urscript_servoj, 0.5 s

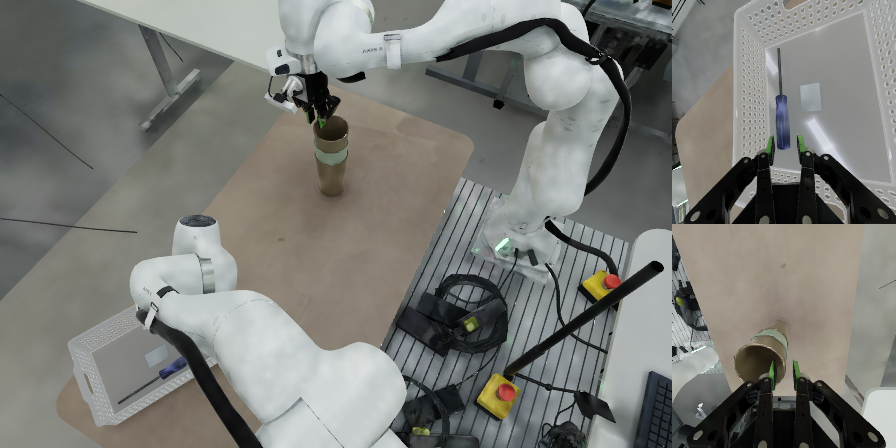R joints 19 7 -2 -92 1 96 -67, 557 -237 255, -7 1 -100, 99 -8 -7, 26. L joints -5 23 -15 -106 36 109 -93, 577 338 35, -6 53 -84, 82 -46 -34, 39. Camera 155 420 1056, 24 -45 -86, -88 -47 0
servoj([0.3288, 0.1293, -0.0268, -1.6080, 0.0158, 1.6694, -1.1743]) # right
rq_move(177) # right
servoj([-0.0909, 0.3981, -0.2567, -1.8457, 0.6309, 1.8994, -1.6200]) # left
rq_move(136) # left

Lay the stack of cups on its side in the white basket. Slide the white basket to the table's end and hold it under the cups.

servoj([0.1683, 0.1102, -0.1064, -1.5824, 0.2889, 1.5859, -1.5237]) # right
rq_move(93) # right
servoj([-0.0640, 0.0681, -0.2647, -2.1020, 0.5394, 2.1166, -1.6667]) # left
